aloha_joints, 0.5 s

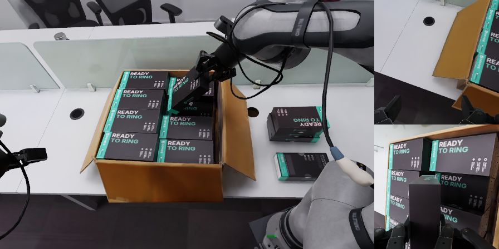R joints 41 -28 -35 -143 23 139 9, 490 -176 349, 28 54 -80, -23 -77 -60, 41. L joints 7 -63 3 -164 -2 128 11, 351 351 377, 47 -1 -88, -2 -100 0, 89. Camera 1 2 859, 54 -12 -83, -31 -95 -6
[0.123, -1.092, 0.053, -2.857, -0.041, 2.238, 0.186, 1.00, 0.722, -0.485, -0.611, -2.499, 0.400, 2.431, 0.164, 0.46]

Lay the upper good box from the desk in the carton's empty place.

[0.123, -1.092, 0.053, -2.857, -0.041, 2.238, 0.186, 1.00, 0.754, -0.442, -0.646, -2.501, 0.452, 2.492, 0.125, 0.01]
